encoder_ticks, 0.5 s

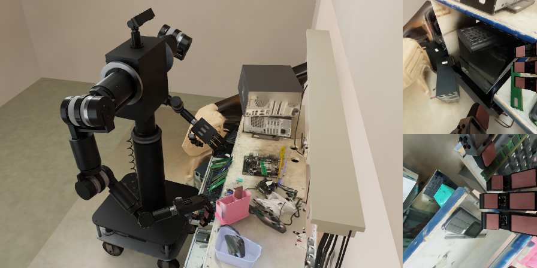R joints 101 -83 -81 -43 -58 -65 21, 435 -275 -86, 12 78 -61, 99 -11 6, 18, tips -22 93 159, -30 117 146, -40 128 115, -38 147 90. L joints 112 103 97 95 144 15 94, 279 273 -26, 2 -41 -91, -90 -41 17, 97, tips -28 -95 161, 15 -197 199, 8 -221 173, 8 -239 143. Camera 864 -1477 1323, -28 78 -56, 94 34 0
3199,1104,1125,1557,1388,1313,2289,18,-22,93,159,-30,117,146,-40,128,115,-38,147,90,3318,3224,3150,3134,3681,2223,3120,97,-28,-95,161,15,-197,199,8,-221,173,8,-239,143

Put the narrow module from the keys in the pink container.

3133,1107,1112,1392,1368,1372,2381,17,-21,93,158,-30,118,147,-40,128,115,-38,147,90,3318,3224,3150,3134,3681,2223,3120,96,-28,-95,161,14,-197,199,8,-220,173,7,-239,143
